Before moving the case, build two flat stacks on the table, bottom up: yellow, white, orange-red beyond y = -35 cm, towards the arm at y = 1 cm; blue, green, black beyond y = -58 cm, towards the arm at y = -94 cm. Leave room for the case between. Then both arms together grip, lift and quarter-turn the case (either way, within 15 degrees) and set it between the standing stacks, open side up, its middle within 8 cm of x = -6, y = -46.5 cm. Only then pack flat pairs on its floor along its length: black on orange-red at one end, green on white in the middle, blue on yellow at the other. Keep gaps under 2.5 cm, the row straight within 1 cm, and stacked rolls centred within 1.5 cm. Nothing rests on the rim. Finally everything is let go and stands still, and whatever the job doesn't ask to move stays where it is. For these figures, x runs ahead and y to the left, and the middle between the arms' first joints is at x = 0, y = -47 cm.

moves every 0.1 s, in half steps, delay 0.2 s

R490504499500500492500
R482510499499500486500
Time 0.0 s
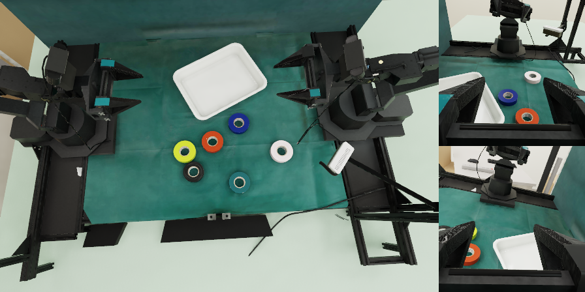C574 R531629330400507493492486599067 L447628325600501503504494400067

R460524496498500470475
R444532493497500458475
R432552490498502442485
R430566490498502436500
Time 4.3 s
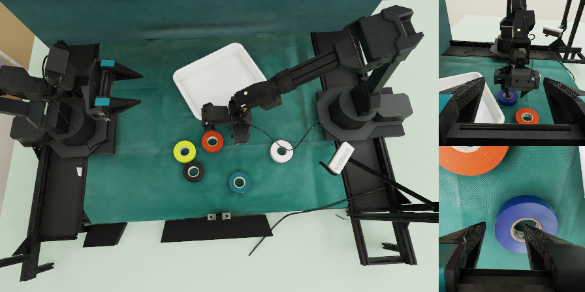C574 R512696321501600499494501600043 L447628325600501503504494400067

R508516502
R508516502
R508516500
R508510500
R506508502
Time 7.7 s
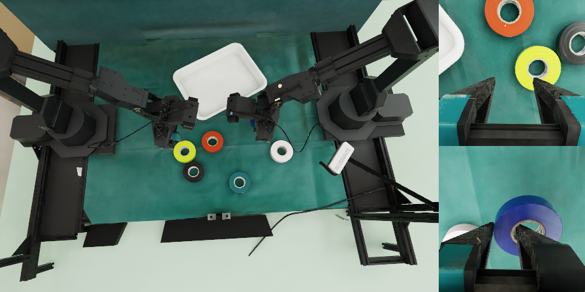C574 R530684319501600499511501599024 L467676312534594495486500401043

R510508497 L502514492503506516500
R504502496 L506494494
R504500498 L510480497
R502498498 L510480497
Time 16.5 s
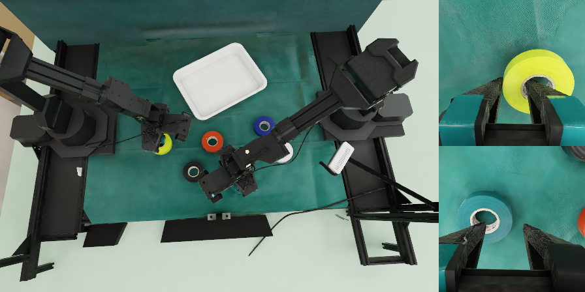C574 R507691280496600497449501586042 L447693314502600499482500402025

R508536502502500494500 L496526500
R506536504 L496526500
R506530502 L494520500
R508528504502500494500 L494514500
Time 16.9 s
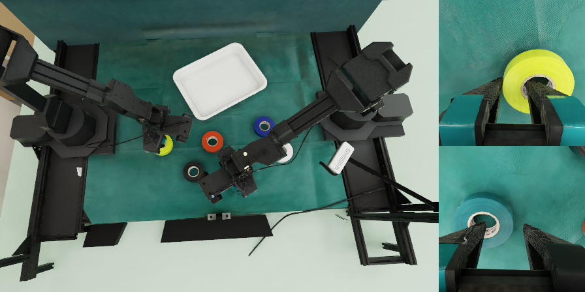C574 R508694280498600498449501586042 L447695314502600499482500402025

R510524505502500494500 L494510500
R508522506504500494500 L496510500
R510522505504500494500 L496510500
R508520504 L496510500
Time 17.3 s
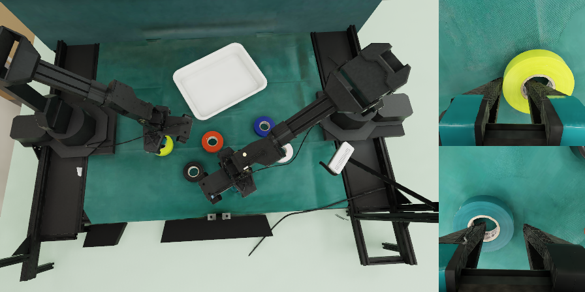C574 R508695279497600497449501586042 L447697314502600499482500402025

R506514502 L496506500
R504508502 L498504500
R502504500
hold
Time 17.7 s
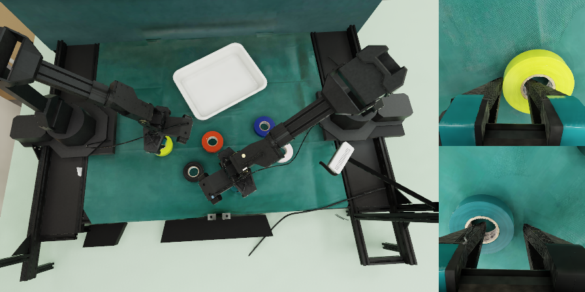C574 R508697280499600499449501586042 L447698314501600499482500402025

hold
hold
hold
R500500500500500500460 L500498500500500502519
R500500500500500500460 L500498500500500502519
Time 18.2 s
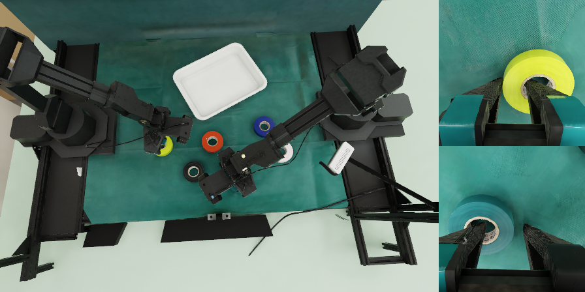C574 R508698280500600499449501586042 L447698314501600499482500402025

R500500500500500500472 L500500500500500502516
R500500500500500500480
R500500500500500500480 L504498500
R500500500500500500480 L504498500
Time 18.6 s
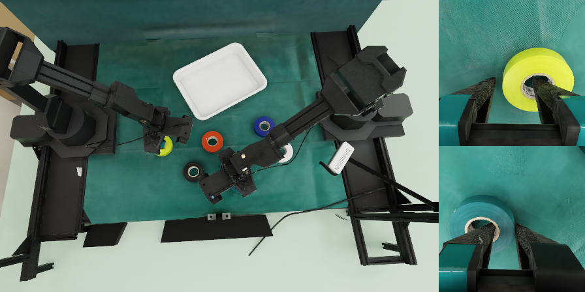C574 R508698280500600499449501586021 L446698314499600500482500402042

R494470496498500502490 L506496500
R488442493 L504498500
R498414508498504504490
R505392524496510506490
R528404568498520504490
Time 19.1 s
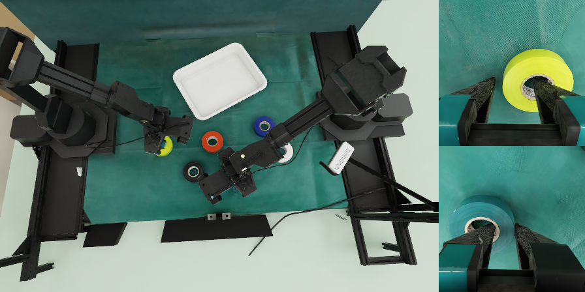C574 R509695280502600500449501586021 L447698314500600500482500402042

R550430607500526502490
R562456634500530500490 L504480498500500498500
R566470640500532500490 L508460498500500496500
R568482638500532500490 L518430497
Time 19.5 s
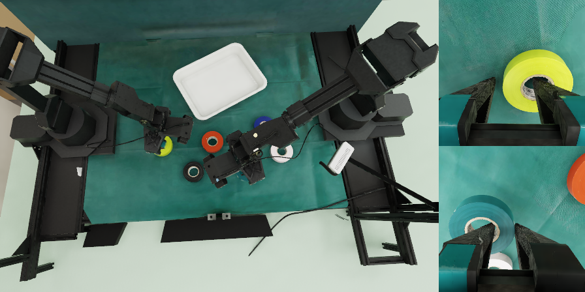C574 R515682291501600499458501591021 L447698314499600500482500402042

R570488637500530500490 L526408496
R570496633500528500490 L557414485498496496500
R568504628500528502490 L585428479498494496500
R550516595500522502490 L577468479
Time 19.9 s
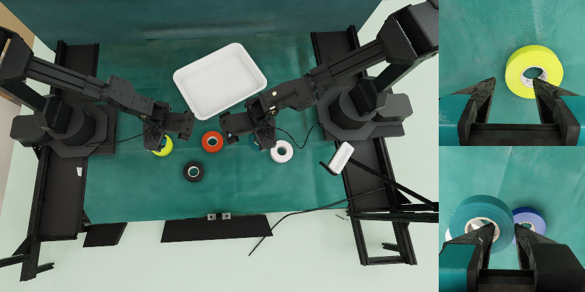C574 R525679312501600499473501596021 L449689314500600500482500402042

R536524564500514500490 L555502483500496500500
R518520529 L527510490
R511510513 L510504493
R506504506 L504498496
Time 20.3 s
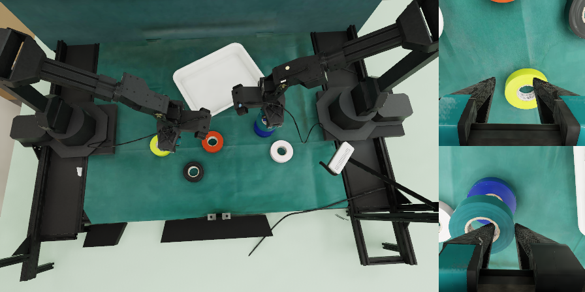C574 R534681330501600499487501599021 L462683311501600499485499401042

R504504506 L502498496
R504502506 L504498496
R504502506 L502496496
R504502504 L502496496
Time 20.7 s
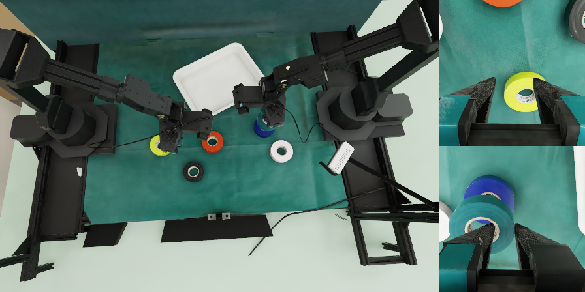C574 R534682330501600499487501599021 L462683311501600499486499401042

hold
hold
hold
hold
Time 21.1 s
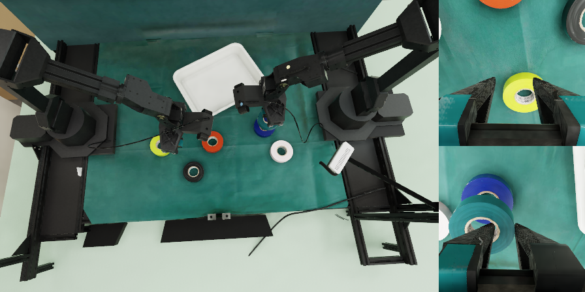C574 R535682331501600499487501599021 L463683310501600499486499401042

R498518498
R496532496
R496540496
R498532496
R500528498
R502528498
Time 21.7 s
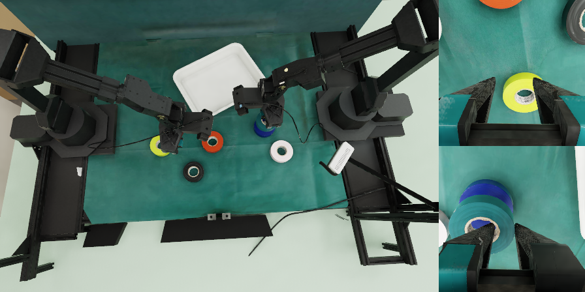C574 R534685331500600499487501599021 L463683310501600499486499401042

R504528498
R504524498
R504524498
R504524496
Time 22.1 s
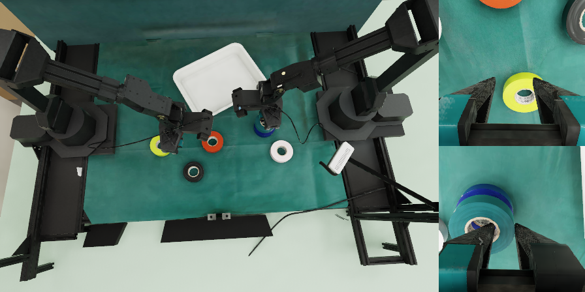C574 R533688331499600499487501599021 L463683310501600499486499401042

R504526496
R504520498
R504514498
R504510498
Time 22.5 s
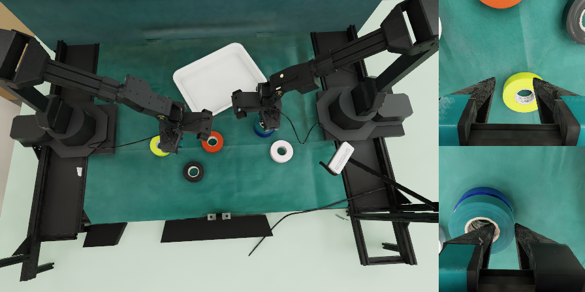C574 R533691331499600499487501599021 L463683310501600499486499401042

R504508498
R504508496
R504506498
R502504498
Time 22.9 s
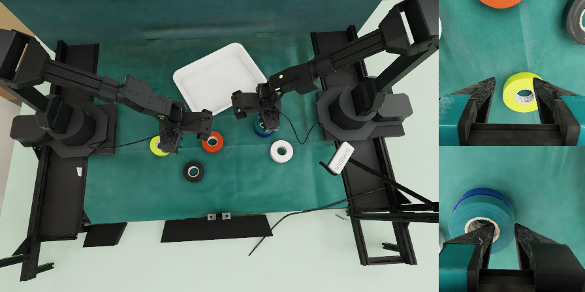C574 R533692331500600499487501599021 L463683310501600499486499401042

R502502498
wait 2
R500500498500502500522
R500500498500502500522
R500500500500500500518
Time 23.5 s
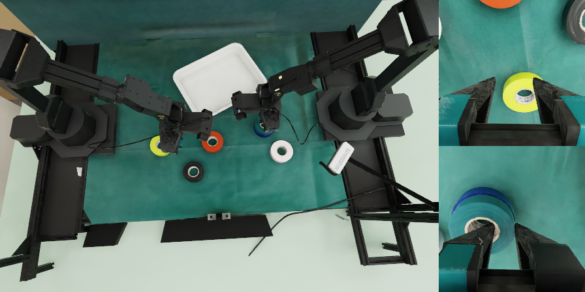C574 R534693331501600499487501599021 L463683310501600499486499401042

hold
R496478500500500502500 L506496500
R490456499500500506500 L512492499
R488420499500496508500 L522490495
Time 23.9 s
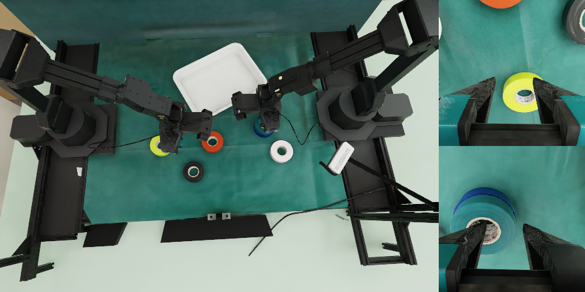C574 R534693330501600499488501599041 L463683310501600499486499401042

R486394499499490512500 L530492494500498498500
R501402478497468520500 L541498488
R515420459494450528500 L549502487500498498500
R528460434490440531500 L561510484500496498500
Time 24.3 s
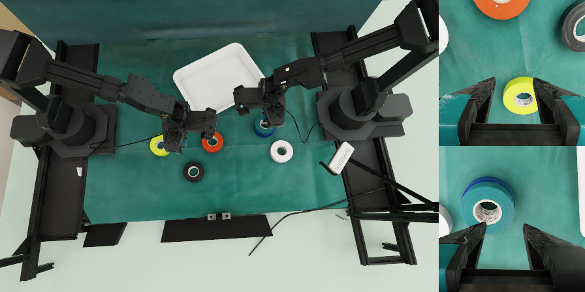C574 R534682330499600499483501599041 L467680310503600499487499401042

R537494424488438529500 L569520484
R535524422484438529500 L569530482500496502500
R531540424482438527500 L567534484
R520552431480442525500 L555534485
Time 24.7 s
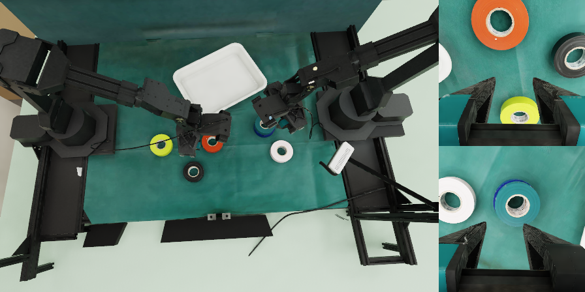C574 R540676319484598490448501586041 L478681307504600499489499401042

R512560439479444521500 L545530489500496502500
R505554458483460513500 L529528492
R497544476486476507500 L518524493
R495524490492492504500 L510516497
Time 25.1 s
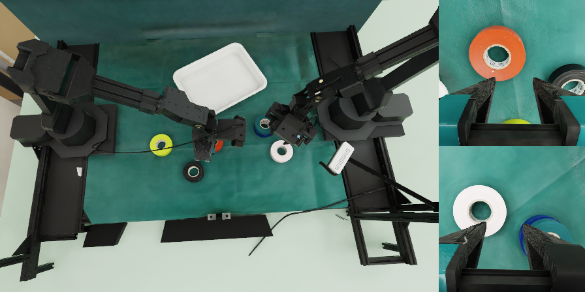C574 R543685308478593471419499558041 L487686305504600499491499400042

R496512500 L506510496
R500504502 L502506498
R502504502 L502504498
R502504502 L502504498
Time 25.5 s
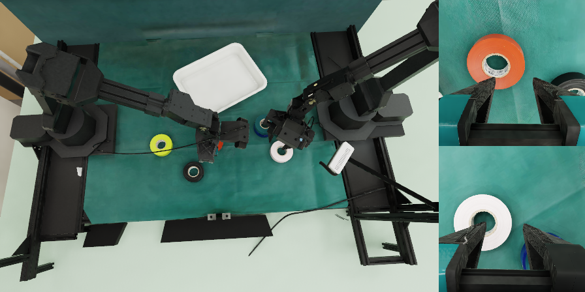C574 R543688305477591465415499552041 L488688305503600499491499400042

R500504502 L502504498
R502504502
hold
hold
hold
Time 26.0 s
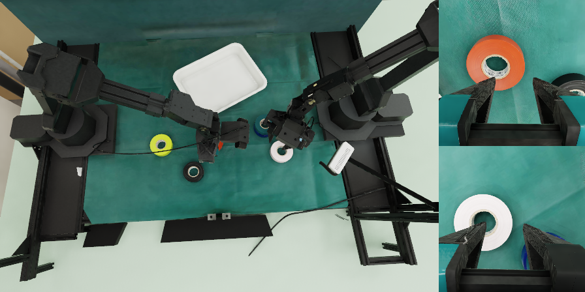C574 R543689305478591465415499552041 L488689305503600499491499400042

hold
R498514496500500498500 L502516498
R498524492 L506526496
R499524490500502496500 L506528496
R503524490 L502526496
R502522492502498496500 L500522498500500502500
R502520494 L500520500
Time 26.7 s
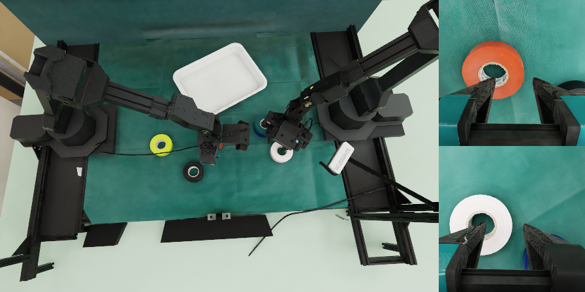C574 R543692305479591465416501554041 L489693304503600499491499400042

R502516496502498496500 L498518502
R500514496 L498516502502500502500
R500512494 L498518502
R498514494 L498518500
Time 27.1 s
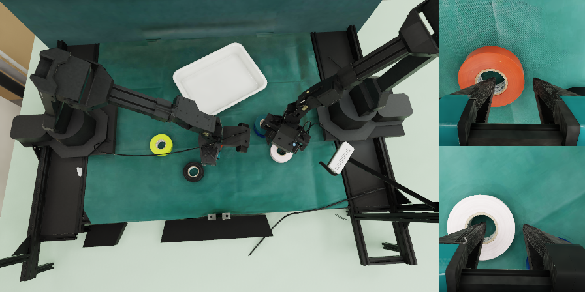C574 R543696305481592466416502553041 L489696304502600499491499400042

R498510496 L498510500
R498504498 L498504500
hold
L496504502
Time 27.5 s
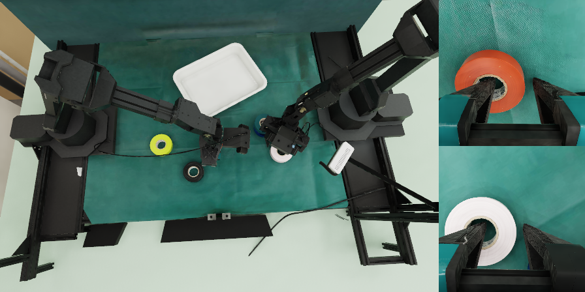C574 R543698304481592466415502552041 L490698304502600500491500400042

L496504502
L496502502
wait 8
R502502500500500498460 L500500500500500502460
R502502500500500498460 L500500500500500502460
R500500500500500500473 L502498500500500500472
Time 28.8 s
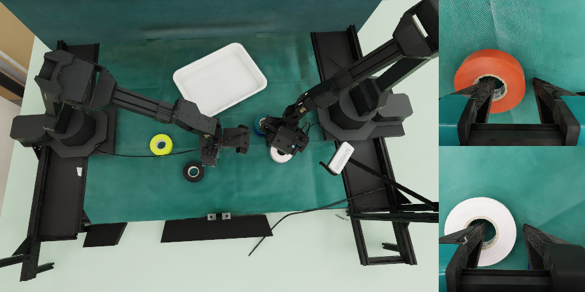C574 R543698304481592466415502552035 L489699304501600500491500400036

R500498498500500500476 L502500500500500500476
R500498498500500500476 L502500500500500500477
R500500498500500500476 L502500500500500500477
L510468499
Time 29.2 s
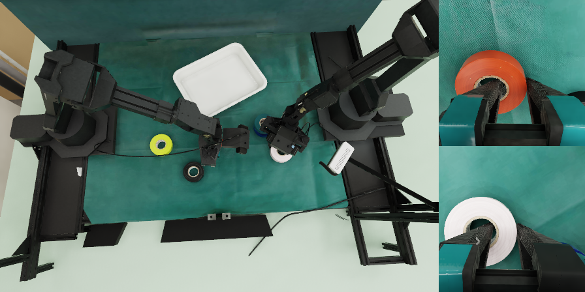C574 R543698304481592466415502553025 L489699304501600500491500400025

L516436497498500496490
R494476496498500502490 L502404504
R488456493498500506490 L487382513498498494490
R478422495498502508490 L448384537498498494490
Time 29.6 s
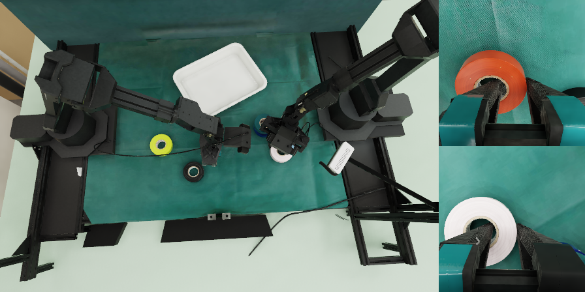C574 R543698304482592467415503553025 L489695304499600500491500400025

R468398498498506508490 L410404559500496496490
R426402505500516508490 L383432577500494500490
R383418511500526508490 L373448582500494500490
R355438519500534508490 L367460582500494500490
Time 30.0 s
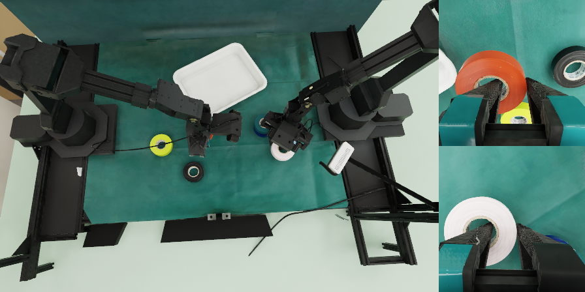C574 R541687304480592466417503556025 L479679310500600500492500400025

R346456521500536506490 L365464580
R344466521500536506490 L367470580500496500490
R343468518500534506490 L365474580500494500490
R343470518500534506490 L363482580500494500490
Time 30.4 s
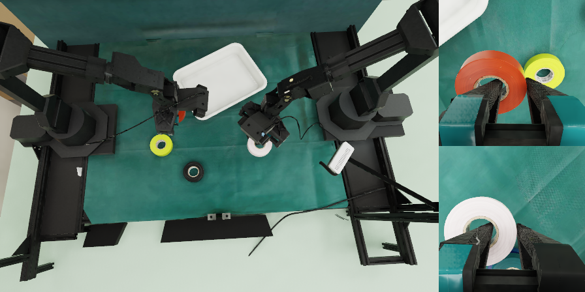C574 R518678306473592471431502572025 L457672323499600500494500400025

R340468520500536506490 L361488580500494500490
R341470518500536506490 L363502576500494502490
R340468520500534508490 L367514572498494502490
R340468520499534510490 L401528552498494502490
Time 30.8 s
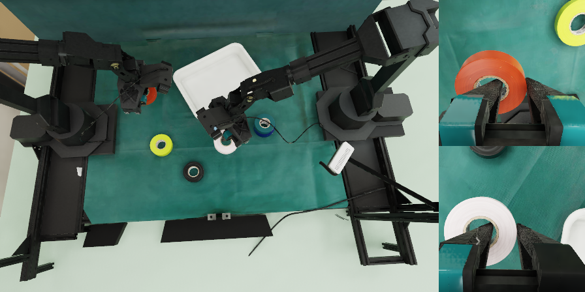C574 R493676309468592478449502586025 L434668338501600500496500400025

R340466520499536510490 L434538532498494502490
R345478519500534508490 L469530510
R353490517500532506490 L486518501
R387494515500524506490 L494510498
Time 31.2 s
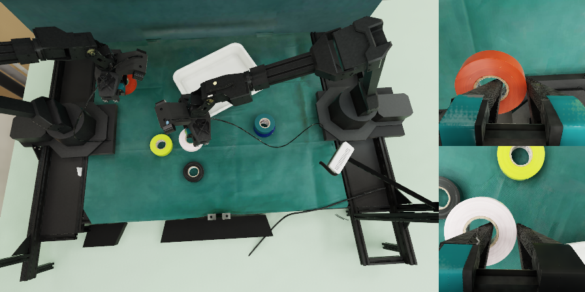C574 R467676312464592486469502595025 L419671347501600500499500400025

R417492513500518508490 L496508500
R452478505499510510490 L496510500
R472464502499504510490 L496510500
R482456501499500510490 L496508500
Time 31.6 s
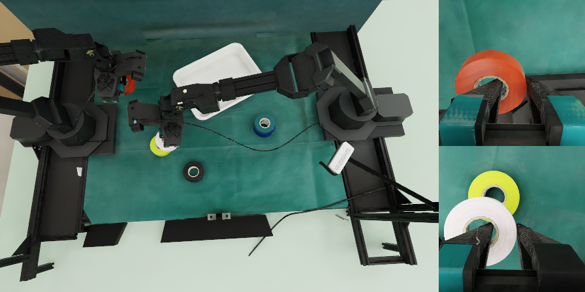C574 R450682314464593492483502599025 L418672347501600500499500400025

R484456501499500512490 L496506498
R486456501499500512490 L498504500
R486458499499500510490
R490460499500500508490
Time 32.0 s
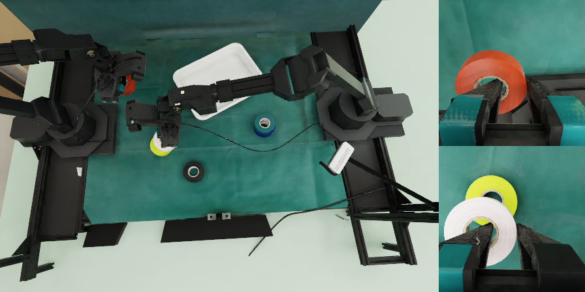C574 R449682314464593493484501599025 L418672347501600500499500400025

R492464500500500508490
R494472500500500506490
R494476500
R498486500
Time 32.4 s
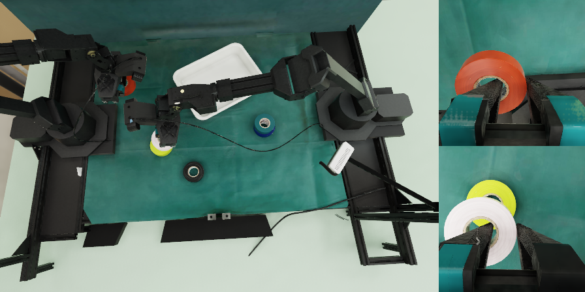C574 R448680314462592493484501599025 L417673347500600499499499400025

R498490500
R500496500
hold
hold
